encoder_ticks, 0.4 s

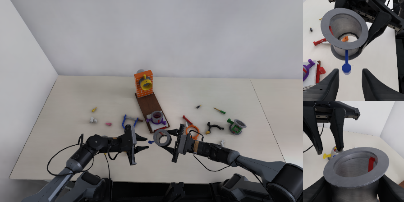R joints 33 73 -20 -45 -48 13, 174 0 214, 30 94 -18, 93 -26 25, 56. L joints -26 52 -27 -64 46 96, 148 79 220, 25 -81 -53, -97 -22 -12, 28. Camera -117 41 929, 57 2 -82, 3 -100 0
2420,2884,1820,1536,1505,2197,56,1751,2640,1736,1317,2574,3143,28

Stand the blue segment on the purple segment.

2420,2884,1820,1536,1505,2197,45,1672,2686,1743,1277,2473,3158,28
